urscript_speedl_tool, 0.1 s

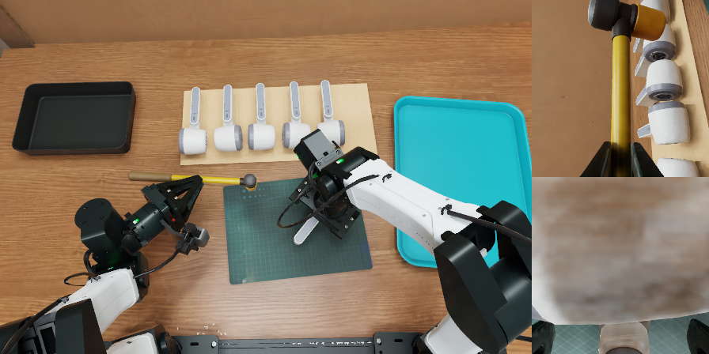R 93 770 206, -11 99 -1, 77 8 -63, 81. L -147 659 235, 69 15 70, -2 98 -20, 13. Camera 801, -2 94 35, 100 2 0

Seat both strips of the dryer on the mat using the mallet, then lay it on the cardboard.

speedl(in_tool([0.050, -0.004, 0.006, -0.03, -0.45, -0.05]), a=5) # right
rq_move(30) # right
speedl(in_tool([0.060, 0.005, 0.026, -0.03, 0.13, 0.13]), a=5) # left
rq_move(255) # left
